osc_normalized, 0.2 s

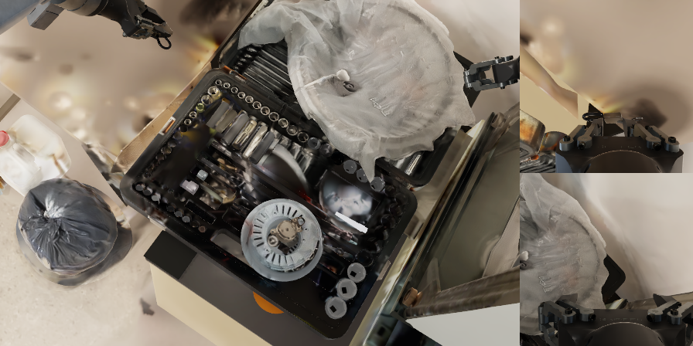R 674 -265 231, 54 -8 -84, 43 -83 36, 103. L 702 270 -16, 40 -50 -77, 78 63 0, 28. Camera 143 51 870, 36 -4 -93, 29 -95 15

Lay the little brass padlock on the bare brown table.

[0.000, 0.000, 0.000, 0.000, 0.000, 0.000, -1.00, -0.010, 0.042, -0.103, 0.004, 0.007, -0.025, 0.78]
